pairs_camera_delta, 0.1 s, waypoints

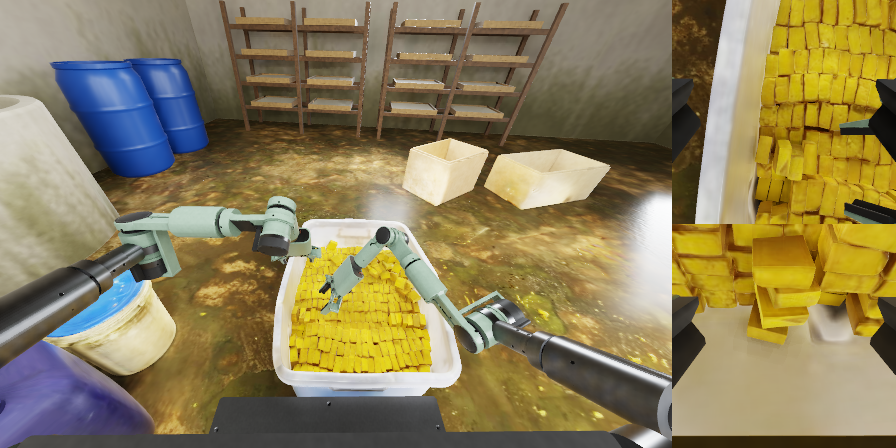R -48 272 796, -57 72 40, 12 55 -82, 73. L -123 119 749, -5 46 89, 100 -5 7, 74. Base. Camera 1027, 2 -79 -61

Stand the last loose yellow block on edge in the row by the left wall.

R: position x=+56 y=-36 z=-33 rotation rx=+12.3 ry=-8.3 rz=-26.1 grip=+3 | L: position x=+0 y=+0 z=+0 grip=+2 | base forward=+0 left=+0 turn_left=+0.0
